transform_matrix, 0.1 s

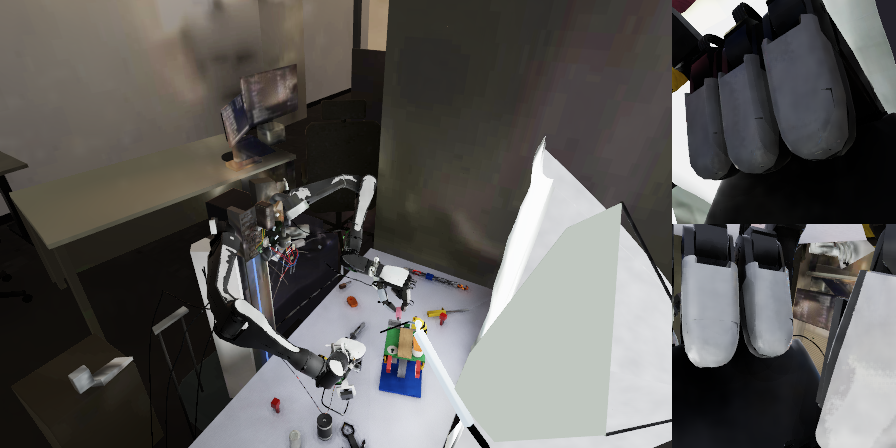R 357 -110 33, -56 3 -83, -5 -100 0, 27, tips 33 101 75, 35 48 79, 22 77 10, 38 76 -3, 52 74 -17. L 448 136 141, 47 -65 -60, 88 35 32, 14, tips 33 -89 73, 34 -48 74, 21 -71 12, 36 -70 -1, 51 -70 -13. Camera 782 -809 1092, -45 72 -53, 85 53 0
right matrix: 0.827 -0.045 -0.560 0.357 -0.037 -0.999 0.026 -0.110 -0.561 -0.001 -0.828 0.033; gripper: 0.027; thumb: 0.033 0.101 0.075; index: 0.035 0.048 0.079; middle: 0.022 0.077 0.010; ring: 0.038 0.076 -0.003; little: 0.052 0.074 -0.017
left matrix: -0.004 0.883 0.470 0.448 0.679 0.347 -0.647 0.136 -0.734 0.316 -0.601 0.141; gripper: 0.014; thumb: 0.033 -0.089 0.073; index: 0.034 -0.048 0.074; middle: 0.021 -0.071 0.012; ring: 0.036 -0.070 -0.001; little: 0.051 -0.070 -0.013

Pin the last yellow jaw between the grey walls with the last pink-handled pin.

right matrix: 0.825 -0.039 -0.564 0.344 -0.036 -0.999 0.017 -0.111 -0.565 0.006 -0.825 0.025; gripper: 0.033; thumb: 0.033 0.100 0.075
left matrix: -0.004 0.883 0.469 0.448 0.679 0.347 -0.647 0.136 -0.734 0.316 -0.601 0.141; gripper: 0.000; thumb: 0.033 -0.089 0.072; index: 0.034 -0.047 0.074
